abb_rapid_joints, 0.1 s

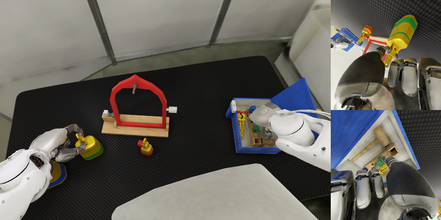R joints 65 -78 0 108 -115 24 -25, 403 -363 47, -2 -25 -97, -100 9 0, 15, tips -41 -84 196, -37 -104 196, -20 -77 99, -1 -80 93, 17 -86 82. L joints 64 -73 6 100 -81 -1 -11, 474 261 111, 13 -48 -87, 96 27 0, 15, tips -43 84 194, -42 108 194, -21 76 101, -1 78 95, 16 83 83. Camera 176 45 780, 46 -11 -88, -23 -97 0
T_ROB_R: MoveAbsJ [65.2,-78.0,0.1,108.1,-115.1,23.9,-25.1], vmax, fine, tool0;
T_ROB_R: g_MoveTo 15.0;
T_ROB_R: Set_thumb [-41.0,-83.9,196.5];
T_ROB_R: Set_index [-37.4,-104.2,195.7];
T_ROB_R: Set_middle [-19.9,-76.7,99.2];
T_ROB_R: Set_ring [-0.7,-79.9,92.8];
T_ROB_R: Set_little [16.9,-86.4,81.7];
T_ROB_L: MoveAbsJ [63.6,-73.5,5.9,100.1,-80.9,-0.6,-11.1], vmax, fine, tool0;
T_ROB_L: g_MoveTo 15.2;
T_ROB_L: Set_thumb [-42.6,84.5,193.8];
T_ROB_L: Set_index [-41.5,108.3,194.2];
T_ROB_L: Set_middle [-21.2,75.5,101.0];
T_ROB_L: Set_ring [-0.8,77.5,94.9];
T_ROB_L: Set_little [16.4,83.3,83.3];

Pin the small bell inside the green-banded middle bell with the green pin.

T_ROB_R: MoveAbsJ [66.0,-78.9,0.6,109.2,-114.7,25.1,-24.8], vmax, fine, tool0;
T_ROB_R: g_MoveTo 0.0;
T_ROB_L: MoveAbsJ [64.4,-74.3,6.4,101.3,-80.4,0.6,-11.6], vmax, fine, tool0;
T_ROB_L: g_MoveTo 0.0;
T_ROB_L: Set_index [-41.5,108.2,194.1];
